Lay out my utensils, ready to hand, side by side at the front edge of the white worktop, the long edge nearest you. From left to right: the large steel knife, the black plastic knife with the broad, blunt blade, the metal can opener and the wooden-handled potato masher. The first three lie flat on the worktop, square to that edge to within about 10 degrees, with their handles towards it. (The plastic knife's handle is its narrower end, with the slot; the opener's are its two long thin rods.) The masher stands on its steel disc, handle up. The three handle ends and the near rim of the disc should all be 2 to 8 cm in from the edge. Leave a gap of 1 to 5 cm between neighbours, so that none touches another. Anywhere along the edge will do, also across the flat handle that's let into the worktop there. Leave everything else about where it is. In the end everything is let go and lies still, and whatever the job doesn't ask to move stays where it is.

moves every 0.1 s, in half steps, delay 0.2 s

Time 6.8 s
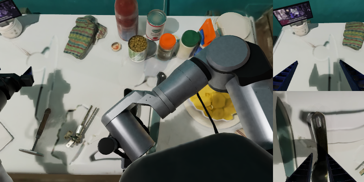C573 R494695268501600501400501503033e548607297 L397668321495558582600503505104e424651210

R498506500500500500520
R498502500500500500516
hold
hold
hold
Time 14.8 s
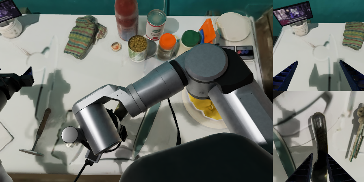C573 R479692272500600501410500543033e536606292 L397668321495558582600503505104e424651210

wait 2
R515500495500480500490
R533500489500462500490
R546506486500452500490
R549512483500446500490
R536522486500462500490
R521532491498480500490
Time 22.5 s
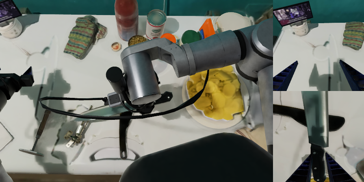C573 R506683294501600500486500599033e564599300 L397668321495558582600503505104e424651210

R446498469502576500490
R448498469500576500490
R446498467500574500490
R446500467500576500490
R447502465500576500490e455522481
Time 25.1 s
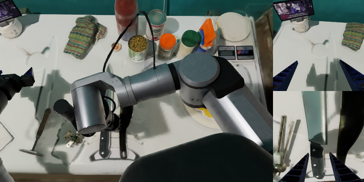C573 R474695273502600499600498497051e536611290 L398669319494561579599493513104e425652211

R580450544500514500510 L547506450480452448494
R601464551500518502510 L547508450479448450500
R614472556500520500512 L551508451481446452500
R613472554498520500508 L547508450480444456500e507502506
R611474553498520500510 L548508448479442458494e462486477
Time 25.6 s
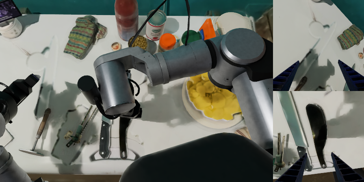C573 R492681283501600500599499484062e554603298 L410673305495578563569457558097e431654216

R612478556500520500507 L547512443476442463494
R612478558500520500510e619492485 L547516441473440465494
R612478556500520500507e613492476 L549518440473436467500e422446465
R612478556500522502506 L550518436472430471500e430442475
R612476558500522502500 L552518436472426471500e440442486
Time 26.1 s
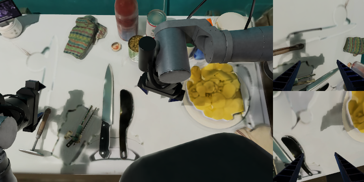C573 R522674299501600499594498466078e585598299 L423674293497590544508456589089e422649212

R610476557500522500500 L554516437473424475500e449442498
R609476559500522500500 L552514438472424479500e457444508
R602478555500520500500 L554514439474422481500e465446516
R595480551500520500500 L553514441473422485500
R551488529500510502500 L550516446476428490500
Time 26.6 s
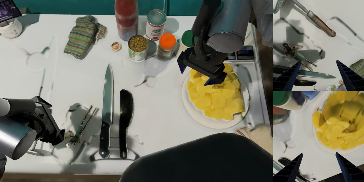C573 R552668314501600499586499449082e608591289 L435678278498598520442482580088e409636210

R514496510 L543518449477436494500e488470526
R496500499 L526528467484464498500e491478512
L513536487494486499500
L503524495496494499500
L503508497
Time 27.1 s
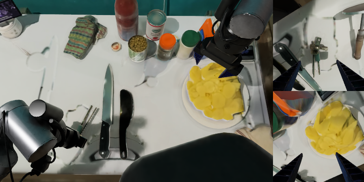C573 R561666319501600499582499443082e613588285 L445684267499600502409499541088e405629214

hold
hold
hold
L500524502
L497548503
L498552500e491492487
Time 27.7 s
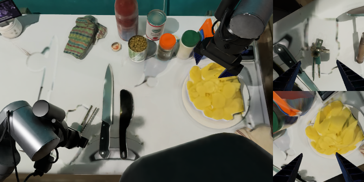C573 R561666319500600499583499443082e613588285 L445687267500600500408499539088e406630214

L498542500e487480493
L494526501
L498518501
L500510502502500499460
L502504500500500498460e494488499
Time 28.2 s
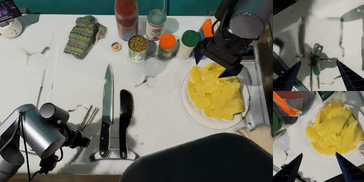C573 R561666319500600499582499443082e613588285 L445696267500600500408500539088e405629212

L500500500500500500460e493486502
L500500502502500500460
L500500502502500500460
L500500502500500500460
L500468500
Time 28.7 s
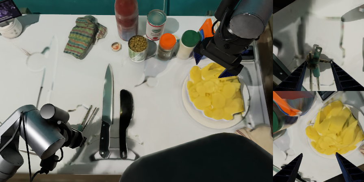C573 R561666319500600499582499443082e613588285 L445697267500600500408500539059e404628212

L500436500
L496428507
L497438505e480442516
L495466503e484454508
L497490505
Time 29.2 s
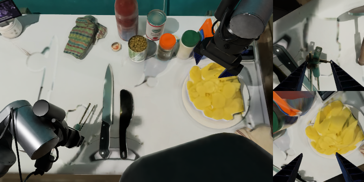C573 R561666319500600499582499443082e613588285 L445686266501600499408501539059e403624215

hold
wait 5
L520498503500524500490
L540498505500546500490
L555496509500564500490
L560496508500574502490e519484560
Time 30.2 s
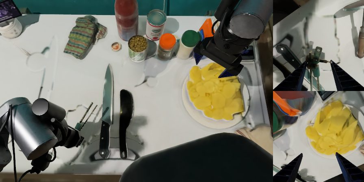C573 R561666319500600499582499443082e613588285 L448684267501600501414500550059e402619218

L564496509500576502490e521476567
L565498513500576502490
L567500512500576502490
L561498511500576502490
L561498513500576502490e540476565
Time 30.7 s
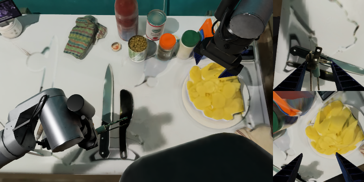C573 R561666319500600499582499443082e613588285 L466683270501600500467500594059e409618233

L561500511499574504490e546468566
L564500515501576504490
L567500514500576502490
L563498513500576502490
L561500513500574502490e560472549
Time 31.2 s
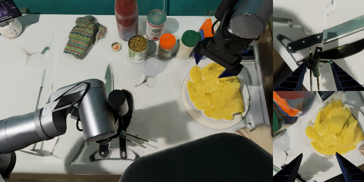C573 R561666319500600499582499443082e613588285 L483683272500600500539500592059e421615249

L561500513499574504490e563468546
L564500515501574502490
L567504514502574500490
L565506513501574502490
L551520512501558502490
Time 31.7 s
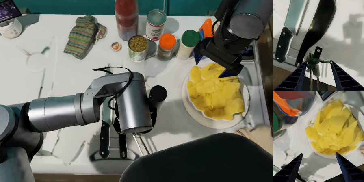C573 R561666319500600499582499443082e613588285 L501683275499600500591501541059e438611261

L536536511500540500490
L515552506500518502490e524510504
L503558503e513518499
L495544503
L496530499
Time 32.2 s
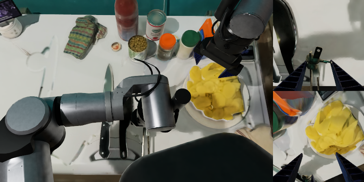C573 R561666319500600499582499443082e613588285 L511692277499600502600501502059e450612264

L498514500500500500518
L498506500498500500518
L500502502500500500515
hold
hold
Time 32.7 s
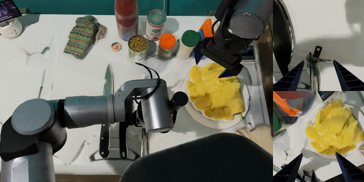C573 R561666319500600499582499443082e613588285 L511697277499600502600501502074e450615264

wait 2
L498470500
L498438500
L464426504498502501500
L434432503493504502500
L396454506489506504494
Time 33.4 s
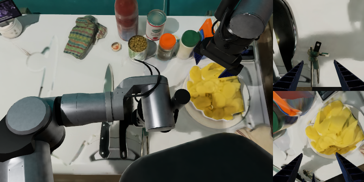C573 R561666319500600499582499443082e613588285 L510689276499600501600501502076e448611264

L376472503487510503494
L362486502487506503492
L365492498487508503495
L363496498485508503493e429474454
L365498498483506502495e441474455
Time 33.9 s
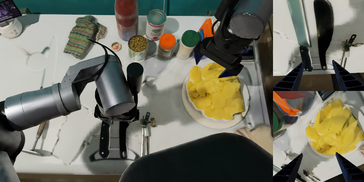C573 R561666319500600499582499443082e613588285 L481681277498600491600502494067e428604257

L363500504485504503494
L364502500485506503500
L359502495485506503500
L361502496483504502500
L367506497483504502500
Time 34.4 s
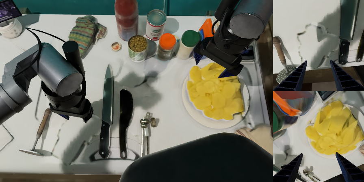C573 R561666319500600499582499443082e613588285 L446680278495597478599501484059e414600246

L375510497485504503500
L415524494489500504500e503500503
L454536493493498502500e508504508
L484522500
L494504501
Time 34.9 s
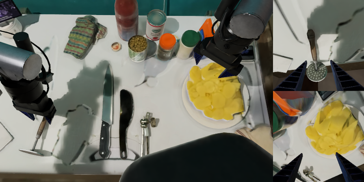C573 R561666319500600499583499443082e613588285 L418684277493594467598500479059e412600243

hold
hold
L495522505500492500500
L487546511500486500500
L489544502498490500500
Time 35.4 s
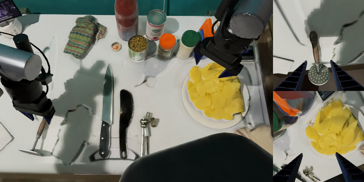C573 R561666319500600499583499443082e613588285 L417687278493594467598500480059e412601244

L495530495
L499516498500500500460
L499506498500500500460
L498500500500500500460
L498500500500500500476
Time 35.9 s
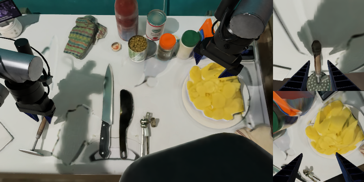C573 R561666319500600499583499443082e613588285 L416694278495594466599500484035e415606246

L498500500500500500486
L498500500500500500487
L498500500500500500487
L498500500500500500488
L498472500
L498442500
L500434500
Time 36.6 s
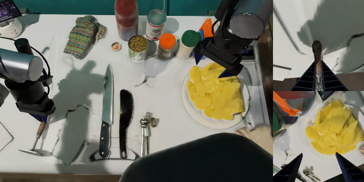C573 R561666319500600499583499443082e613588285 L416694278495594466599500484014e414605246

L502442500
L502466499e498472500
L500486498e501482502
hold
hold
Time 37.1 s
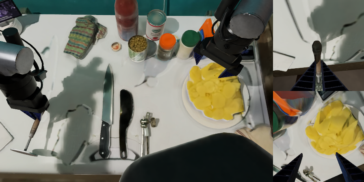C573 R561666319500600499583499443082e613588285 L416682278495594466599500484014e412598244

hold
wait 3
L523472497506504493490
L547444495514510485490
L567418495522516478490
L578406492524518477490
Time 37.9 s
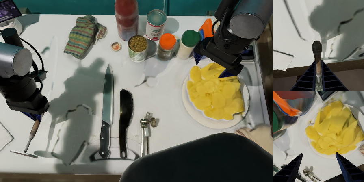C573 R561666319500600499583499443082e613588285 L418678277498595469598497483014e410595242

L587412490527520474490
L593422489529522472490
L607442484532526469490
L619458485537528466490
L623478478536528463490
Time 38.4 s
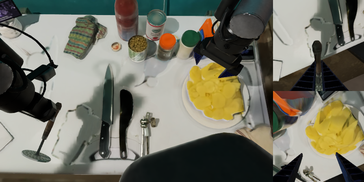C573 R561666319500600499583499443082e613588285 L441657275518598491591480463014e402584226

L623488476536528461490
L623494474536528461490
L625498475536528463490
L626500473536528463490
L626500473536528461490
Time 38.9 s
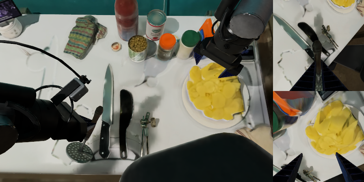C573 R561666319500600499583499443082e613588285 L473652272552584515568470433014e398583213

L626502473536528461490
L626506471534528461490e498588526
L626508471532528460490e508614535
L625508475535526459490
L619512475532526460490
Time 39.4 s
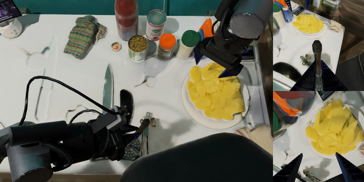C573 R561666319500600499583499443082e613588285 L507652266582553522537480409014e398598215

L614518478530524462490
L580540490521514474490
L546560497510508486490
L517568498501504494490e552602438
L504566501e579624392
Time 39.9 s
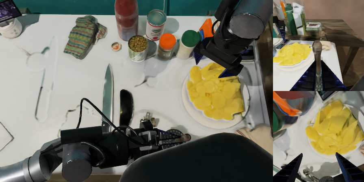C573 R561666319500600499583499443082e613588285 L534658261597520513514500401014e409631219

L497548505
L494528509497494497490e563558433
L497514505
L498506500
L498504500e492494506
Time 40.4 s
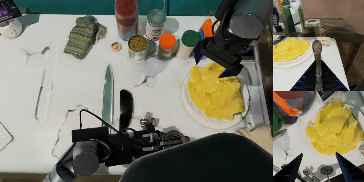C573 R561666319500600499583499443082e613588285 L536669261597519513513500401014e425654201

L499504498e487492509
Le487490513
Le487490513
Le485490513
Le485490513
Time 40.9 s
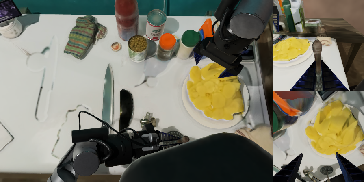C573 R561666319500600499583499443082e613588285 L536670261597520513514499401014e427655199

L498496500500500500490
L496492499
L490494500
L486500499
L492506500
L498506500
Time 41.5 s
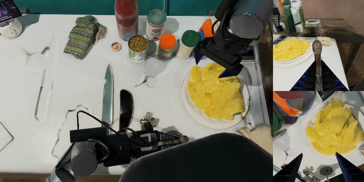C573 R561666319500600499583499443082e613588285 L534669261597520513514499401014e427655199

hold
hold
hold
hold
L500500500500500500539
L500500500500500500539
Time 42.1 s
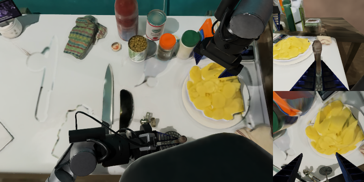C573 R561666319500600499583499443082e613588285 L534670261597520513514499401014e428655198

L500500500500500500530
L500500500500500500510
hold
hold
hold
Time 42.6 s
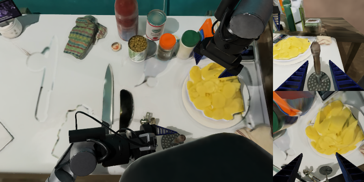C573 R561666319500600499583499443082e613588285 L534670261597520514514499401052e428655197

hold
L476492496
L452482493
L432470510500500500516
L423460529502500499516
L425456554502498499524e526516521
L433458566500496498516
L463476545502498500508
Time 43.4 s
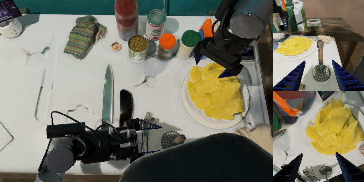C573 R561666319500600499583499443082e613588285 L520663264597521512513499401071e430657194

L488496514
hold
hold
hold
hold
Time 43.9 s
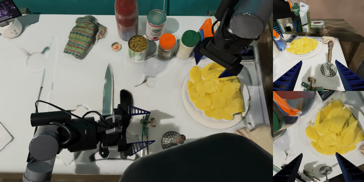C573 R561666319500600499583499443082e613588285 L513659271597520514514499401082e430656199

hold
hold
hold
hold
hold
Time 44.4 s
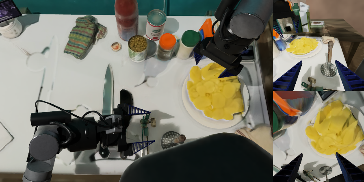C573 R561666319500600499583499443082e613588285 L513659271597520514514499401082e429656199

hold
hold
hold
hold
hold
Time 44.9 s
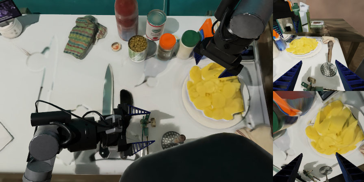C573 R561666319500600499583499443082e613588285 L513659271597520514514499401082e429656199

done
